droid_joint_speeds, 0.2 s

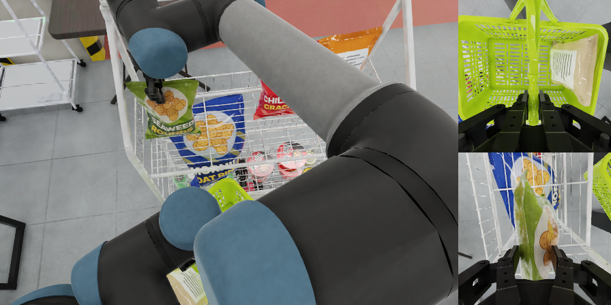R joints -161 -60 77 -107 -90 114, 610 99 1070, 0 1 -100, -100 9 0, 42. L joints -247 -108 142 -123 -90 77, 239 34 1005, 0 0 -100, -59 80 0, 11. Camera 152 1 1651, 42 -7 -91, -15 -99 1

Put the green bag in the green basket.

[0.00, 0.01, 0.02, -0.03, 0.00, 0.00, 0.51, 0.00, 0.00, 0.00, 0.00, 0.00, 0.00, 1.00]
